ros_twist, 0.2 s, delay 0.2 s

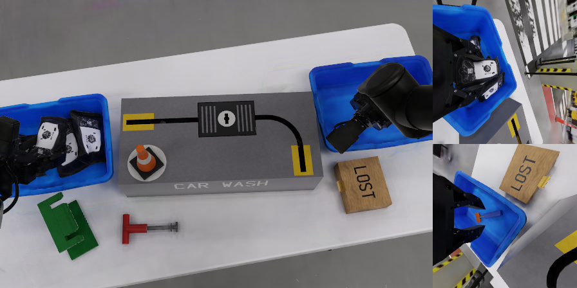R 553 -373 94, 30 -23 -93, 82 55 13, 48. L 604 404 81, 61 -32 -72, -46 -89 0, 73. Camera 139 71 1118, 36 -6 -93, -16 -99 0

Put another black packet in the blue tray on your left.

right_twist: {linear: {x: 0.014, y: -0.005, z: -0.021}, angular: {x: -0.14, y: 0.02, z: 0.14}}
right_gripper: {position: 0.048}
left_twist: {linear: {x: 0.002, y: 0.001, z: -0.032}, angular: {x: 0.00, y: 0.00, z: 0.00}}
left_gripper: {position: 0.066}
